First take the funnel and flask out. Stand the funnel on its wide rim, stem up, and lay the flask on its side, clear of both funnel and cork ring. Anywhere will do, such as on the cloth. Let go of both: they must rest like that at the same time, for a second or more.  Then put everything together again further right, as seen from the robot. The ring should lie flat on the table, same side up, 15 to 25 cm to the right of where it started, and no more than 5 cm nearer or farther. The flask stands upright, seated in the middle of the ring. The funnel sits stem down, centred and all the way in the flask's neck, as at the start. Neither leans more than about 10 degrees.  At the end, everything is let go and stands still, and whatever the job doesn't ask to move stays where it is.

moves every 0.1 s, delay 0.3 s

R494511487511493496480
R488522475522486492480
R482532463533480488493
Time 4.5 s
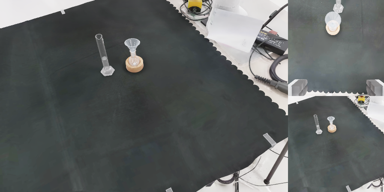C554 R514611454501600500454501589078e614522504

R476541453539478484510
R470546448541478482500
R467548446541478482500
R466548447540479482500
R467547448540479483500
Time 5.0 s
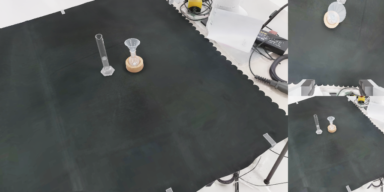C554 R512617445505594534434477572058e597519492

R468545449540480485500
R469543448540479486500
R470542448540479487500
R470542447540479486500
R471542449540479486500
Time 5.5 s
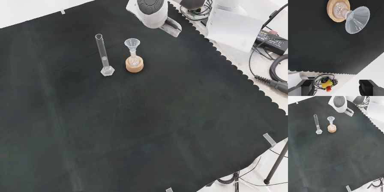C554 R503632429504564577412465533058e561528465

R471543451539479486500
R473547460537481487500
R475551468535482488500
R479551485531485490500
R481549499527488492500
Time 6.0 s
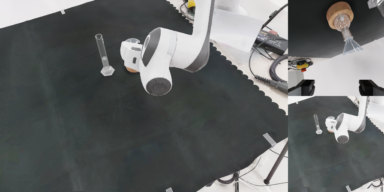C554 R494646413484522596404474489058e545555440

R482535516520492494500
R481522528514495496500
R485507522508497498500
R489499514504498498500
R494496506502498498500
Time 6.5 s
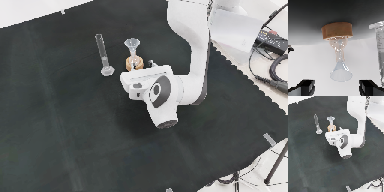C554 R489664413469495595406490469058e543576427

R497496503502497498500
R497497502502497498500
R498497502502497498500
R498497502501497498500
R498497502501497498500
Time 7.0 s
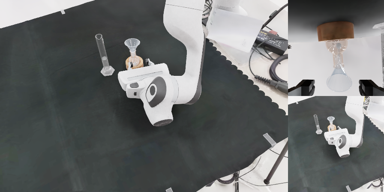C554 R486664416470492595405491469058e542578428

R498497502501497498500
R498497502501497498500
R498497502502497498500
R499497502501498498500
R500497502
R500498502
R499498502
R500499502
R500499502
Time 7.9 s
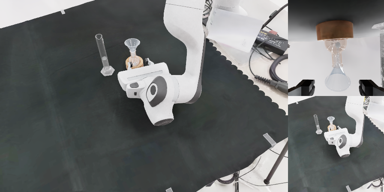C554 R486663416468492594406493468058e542578428

R500499502
hold
hold
hold
hold
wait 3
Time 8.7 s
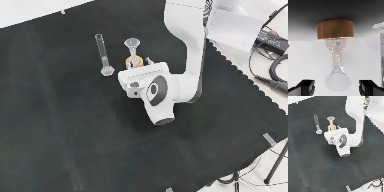C554 R486663416468492594406493467058e542577428

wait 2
R495500512
R490498524
R488497532
R488496534
R491495530
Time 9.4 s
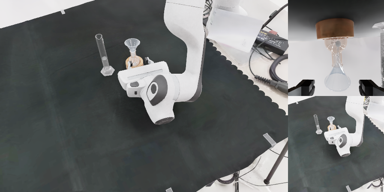C554 R485663418467492594406494467058e541575429

R496496519
R499497514
R500498511
R499498510
R498499511
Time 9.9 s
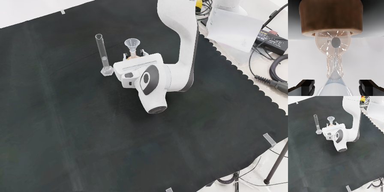C554 R481662429468492594405496468058e539571433

R498499511499500503500
R498499510499500503500
R498499510499500503500
R499499508498499503500
R500500505498499503500
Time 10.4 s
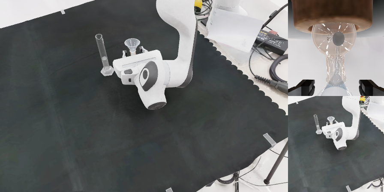C554 R480661433468492594406497467058e538569434

R501500502498500503500
R501500500499500503500
R501500500499500503500
R501500500499500503500
R501500500499500503500
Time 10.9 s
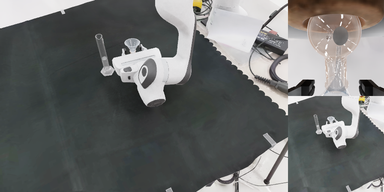C554 R479661435467492594406497467058e538568435

R501500500499500503500
R501500500499500504500
R501500499499500503500
hold
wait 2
R501500499499500501495
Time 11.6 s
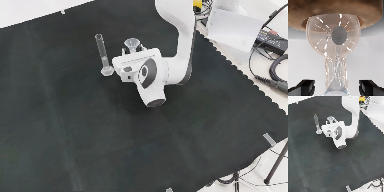C554 R479661435467492594406495467058e538568435

R501500499499500501495
R501500499500500501495
R501500500500500501495
R501500500500500500495
R501500500500500500495
R501500500500500500495
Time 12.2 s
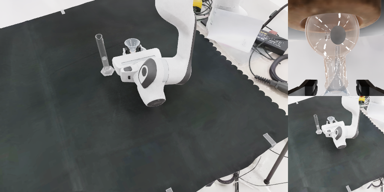C554 R479661435467492594406494467041e538568435

R501500499500500500495
R501500499500500500495
R501500499500500500495
R501500499500500500495
R501501500500500500508
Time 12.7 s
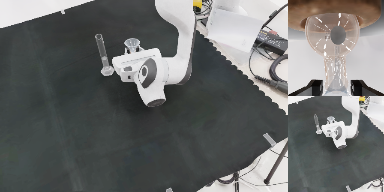C554 R479661435467492594406494467036e538568435

R501501500
R501501500
R501501499
R501487501
R502474502
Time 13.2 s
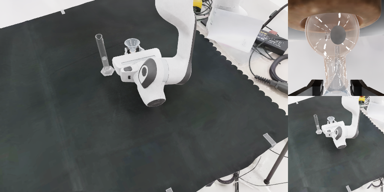C554 R479661435467492594406494467035e539566436

R503461504
R503453505500500499500
R506453506503500491500
R508457507505501483500
R513467509510501469500
R516475509513501458500
R521485511516500447500
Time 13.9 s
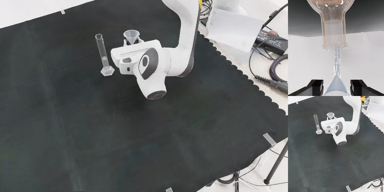C554 R480648436467493594406498466035e542557439

R523491512518500441500
R525497515519499437500
R527501516519498435500
R529504519520497434500
R530505520520497434500
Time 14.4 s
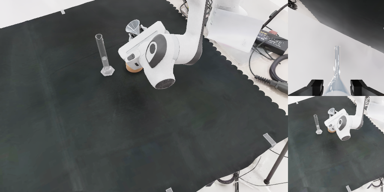C554 R487641439463496593424559473035e545548445

R531506521521497435500
R531507520521497435500
R531509520522496435500
R531510519522496435500
R531512518523495436500
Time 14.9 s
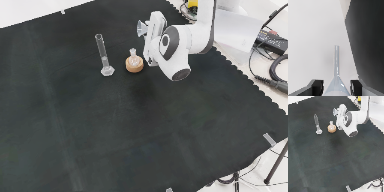C554 R497644445458502591495600495035e547542450

R530513517523495436500
R528516516524495436500
R526519514524494437500
R522525512523494441500
R519530509521494446500
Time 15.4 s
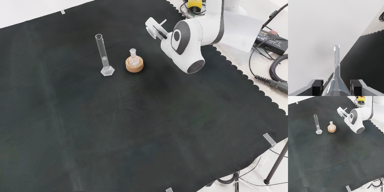C554 R507649452453509588567569528035e548538454

R513539505516496459500
R508548502512497470500
R504541499507499482500
R500531497505500489500
R495520495503502494500
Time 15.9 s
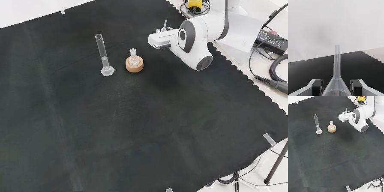C554 R514658456453516587588510546035e546539454

R492512493502502496500
R490508492502502497500
R491507493502502497500
R491507493502502497500
R492507494502502497500
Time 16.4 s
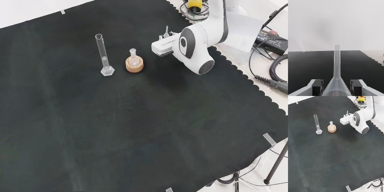C554 R516664457453517587588502547035e542544452

R492507494502502498500
R492507494502502498500
R492507494501502498500
R492507495502502498500
R492507495502502498500
R492507495502502498500
R493507494502502498500
R493507494501502498500
R494507495
R495506496
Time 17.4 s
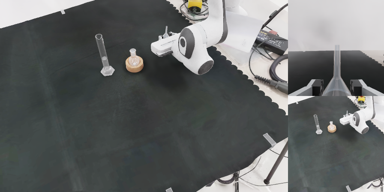C554 R515664457454517587588502547035e542544452

R495506497
R496506496
R496506496
R496506496
R496506496
R496506496
R496505497
R497504498
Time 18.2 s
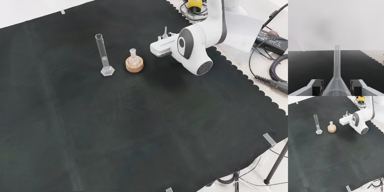C554 R515665457454518587589502546035e542544452

R498502499
hold
hold
R500498500
R500498500
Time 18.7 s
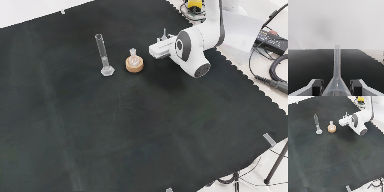C554 R514666456456518588589500545035e540546452

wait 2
R500507500
R500515500
R500521500
R500524500
R501523499
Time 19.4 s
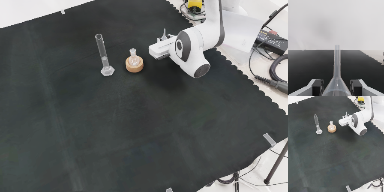C554 R513667456455517588589500545035e539547451

R501517498
R501514498
R501512497
R501511497499499503500
R501511497499499503500
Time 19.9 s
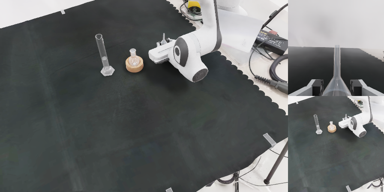C554 R513673456456517588589497545035e536552449

R502512497499499503500
R502510498499499503500
R501508498498499503500
R501505498498499503500
R501503498498499503500
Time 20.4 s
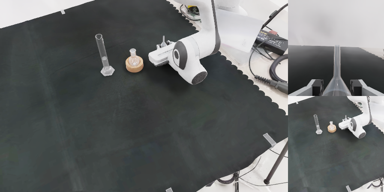C554 R513677456456517588589497545035e535555448

R501502497498499503500
R501502497498499503500
R501502498498499502500
R501502498
R501502499
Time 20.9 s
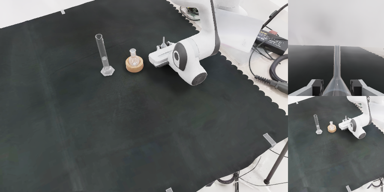C554 R513677456456517588589498545035e534556448

R501502499
R501502499
R501502499
R501502499
hold
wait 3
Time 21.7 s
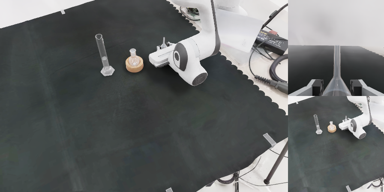C554 R513678456456517588589499545035e535556447

hold
hold
R500499501500500500521
R500499501500500500521
R500499501500500500514
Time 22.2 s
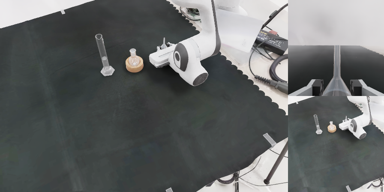C554 R513678456455517588589500546035e535556447

hold
hold
hold
hold
hold
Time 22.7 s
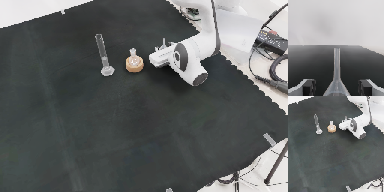C554 R513678456455517588589500546056e535556447

R505485491499500502495
R509470482498500503495
R511454473493500513500
R513441469488501523500
R512434469480503536500
R510432472474504545500
R505438476468504551500
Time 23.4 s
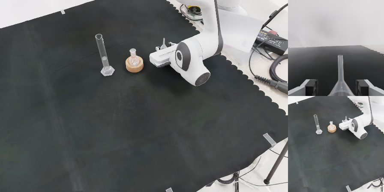C554 R514672450452518586588512546049e539551447

R500444479465505554500
R496455480462505555500
R491464480461505554500
R487473480459505554500
R482478478458504553500
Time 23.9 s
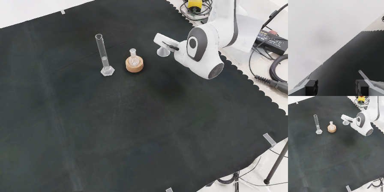C554 R513652438442518580558578525049e552539450

R479486476457503552500
R477491473456503551500
R476499471454503550500
R476505470452502549500
R478515472452502547500
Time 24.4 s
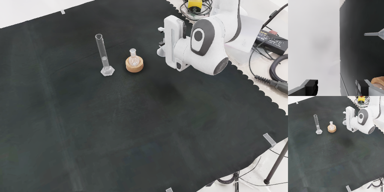C554 R507645430433516573493596472049e558535451

R480524475451503546500
R482534482454503542500
R482541488458503539500
R477541499468502529500
R472539508477502521500
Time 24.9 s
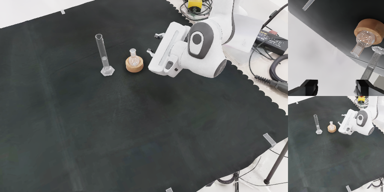C554 R499649422424516563446539425049e557538448

R477527507487502512500
R484515503493502506500
R492506497497502502500
R496502493
R497501494
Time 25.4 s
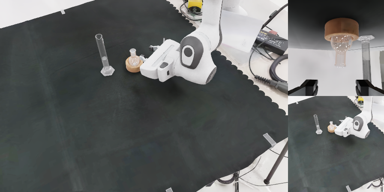C554 R492661425420513559440500420049e552545442

R497502495
R498502496
R498502496
R498502496
R498502496
R498502496
R498502496
R499503497
R500503499
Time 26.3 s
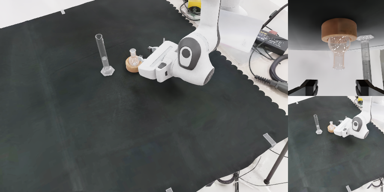C554 R492661424420513559440498420049e551545442

R500503500
R501503500
R501502500
R501502500
R501502500
R501502500
R501502500
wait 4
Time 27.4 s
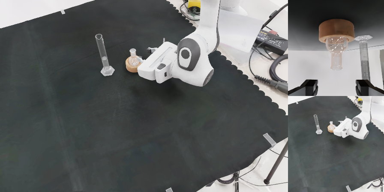C554 R491661423420513559440498420049e551546442

R500499502
R500498502
R501498501
R501498501
R501498500
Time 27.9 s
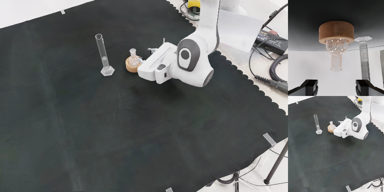C554 R491662424421514559440498420049e550546442

R501498501
R492502507
R484507513
R484507513
R480509514500499501500
R479509512
R479509511499497501500
R484507507498497501500
